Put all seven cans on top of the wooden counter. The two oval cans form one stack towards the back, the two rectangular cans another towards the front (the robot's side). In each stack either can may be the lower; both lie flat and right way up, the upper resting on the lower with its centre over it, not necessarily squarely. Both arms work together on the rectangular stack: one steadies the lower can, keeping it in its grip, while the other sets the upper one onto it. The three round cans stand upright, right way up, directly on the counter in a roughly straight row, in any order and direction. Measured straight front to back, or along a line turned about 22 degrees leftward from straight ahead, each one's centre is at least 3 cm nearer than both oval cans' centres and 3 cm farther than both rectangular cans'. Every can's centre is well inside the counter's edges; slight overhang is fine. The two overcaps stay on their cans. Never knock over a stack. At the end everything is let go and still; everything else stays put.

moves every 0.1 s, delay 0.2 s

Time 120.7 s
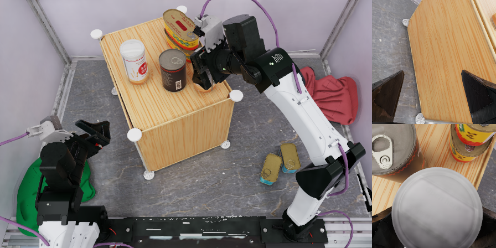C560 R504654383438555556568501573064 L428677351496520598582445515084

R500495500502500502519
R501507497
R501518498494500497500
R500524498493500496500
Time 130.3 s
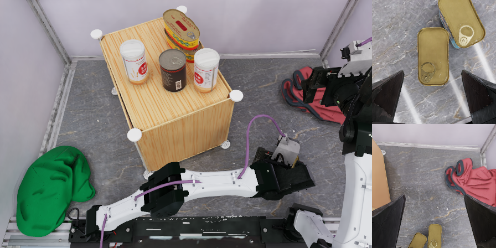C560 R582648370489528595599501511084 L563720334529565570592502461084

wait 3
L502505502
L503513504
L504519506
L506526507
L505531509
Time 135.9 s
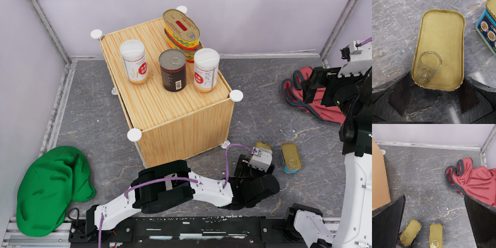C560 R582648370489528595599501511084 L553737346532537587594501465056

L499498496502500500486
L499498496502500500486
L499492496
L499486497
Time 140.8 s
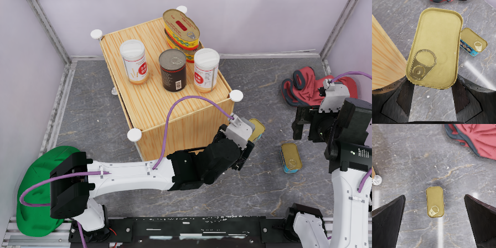C560 R584684356496558582600501504084 L533687342561535571576501435050

R498547479485499500500 L476473487501519500490
R498547480486499499500 L475473487500520500490
R498554478484499500500 L471473487500522501490
R498547480486500500500 L476477487500519501490
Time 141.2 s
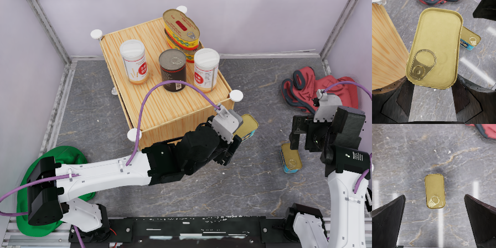C560 R584695351497566575600501503084 L526678341569536563568501426050

R497542485489499500500 L475474487501520500490
R497540489491499500500 L475472487501521499490
R497543491492499500500 L471467489501522498490
R498535495494499500500 L477465490502519496490
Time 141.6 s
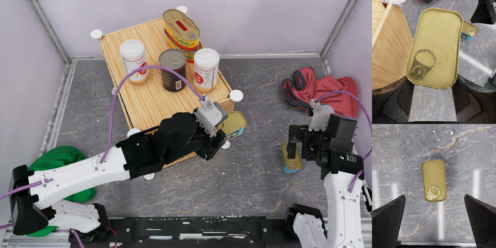C560 R584706347498574568600501502084 L516672341574539555559502419050

R498529499497499499500 L477461491503519494490
R498525502 L477464491503521494490
R497526502 L471467494502522495490
R498523500 L466468500502521496490
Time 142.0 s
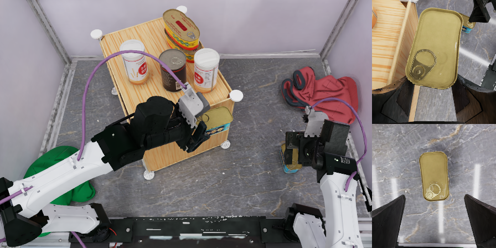C560 R584713346498576565600501502084 L506666343578540547551501414050

R498517500 L466469499503521496490
R498512499 L469477501503518497490
R497512498497499501500 L467484506504516498490
R497513496496499501500 L472486501502520497490
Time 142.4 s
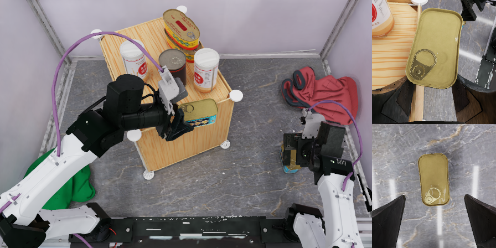C560 R584716347499576565600499502084 L494658347584539538542498409050

R497513496496499501500 L474485501502522496490
R497511496497499501500 L474487506502522496490
R498508497 L475491506501523496490
R499503499 L484493499500522495490
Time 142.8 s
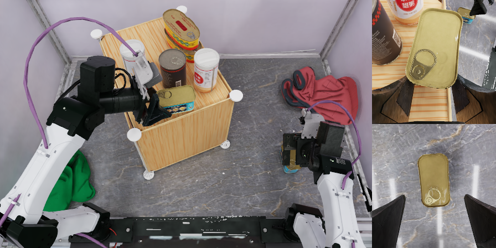C560 R584718347499577564600500502084 L481655355584539536539501408050

L496499498500521494490
L506504497499520493490
L511501493499518493490
L517502491500515492490
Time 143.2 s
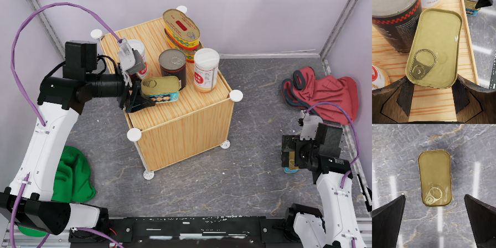C560 R584720346498578563600500503084 L472655363586541530532502405050

L518501489500512492490
L518500489501510492490
L517503490501509493490
L516504490501509493490
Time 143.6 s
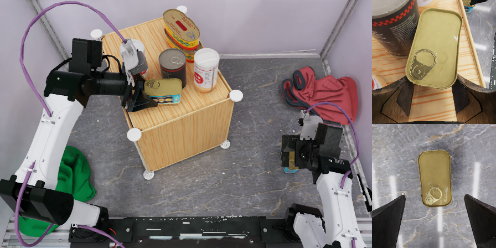C560 R584720346498578563600500503084 L474658364588542524526500403050

L514503490500508493490
L513503490500507493490
L512502490500507493490
L511502490501507493490
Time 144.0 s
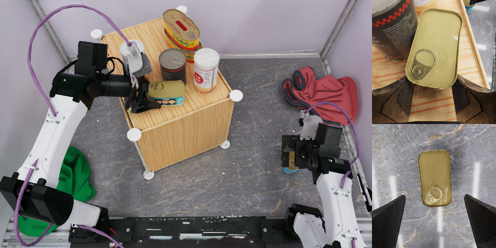C560 R584720346498578563600500503084 L476661365588541522524501403050

L510503490500507494490
L509503489500507495490
L509504489499507495490
L508504489498506495490
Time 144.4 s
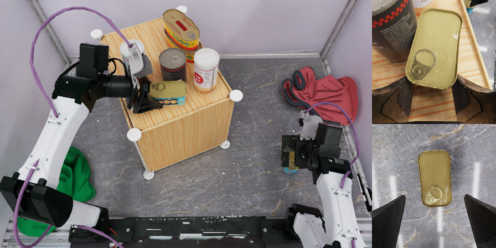C560 R584720346498578563600500503084 L477661366589539523524502403050

L508504488498506496490
L508504488498506496490
L507504488498506496490
L507504488498506496490
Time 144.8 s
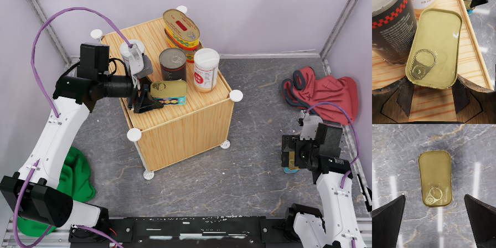C560 R583720346498578563600501503084 L477662366590538522523502403050

L506503488498506497490
L506504488496506497490
L505504489496505498490
L503504491496504499490
